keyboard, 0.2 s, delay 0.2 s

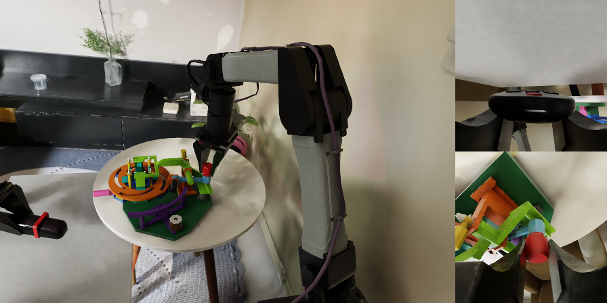R 3 464 626, -1 100 3, 93 2 -37, 25. L -392 561 497, 47 88 -4, 12 -1 99, 40. Camera 560, 6 55 83, 99 -11 0

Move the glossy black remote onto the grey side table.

R> x25 L> f6 x40
